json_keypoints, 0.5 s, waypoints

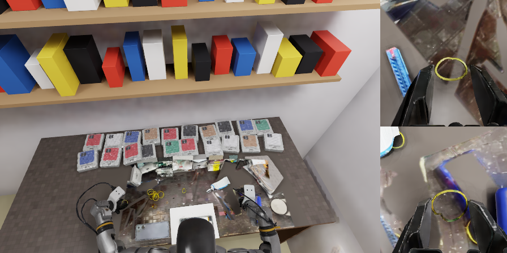R 297 -242 46, 58 -1 -81, -3 -100 -1, 37. L 260 371 46, 45 -33 -83, -58 -82 1, 34. Camera -84 19 1079, 64 2 -77, 3 -100 0
{"right": {"points": [227.8, -241.0, 143.3, 298.3, -213.9, 45.8, 296.5, -270.7, 45.3]}, "left": {"points": [206.0, 410.3, 145.7, 244.3, 348.8, 46.2, 275.6, 393.3, 45.6]}}

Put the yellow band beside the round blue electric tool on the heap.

{"right": {"points": [230.9, -83.3, 153.4, 286.4, -27.3, 58.8, 308.1, -77.9, 57.7]}, "left": {"points": [205.4, 410.8, 145.5, 244.3, 350.5, 45.9, 274.3, 393.1, 45.4]}}
